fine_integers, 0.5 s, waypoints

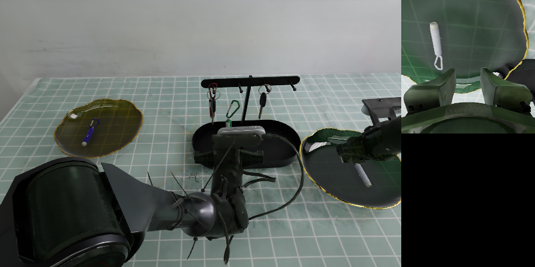R 360 -315 92, 41 3 -91, -9 100 -1, 33. L 407 -40 107, 98 -13 -17, 11 99 -13, 13. Camera 8 23 527, 70 1 -71, 0 -100 -1
35971,-31550,9239,-1301,27189,102,3258,40651,-3987,10695,-30,17485,-1934,1277

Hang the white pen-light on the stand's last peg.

35039,-36179,6425,-642,29906,-55,3360,42803,-5655,11710,-1183,16404,-1811,0
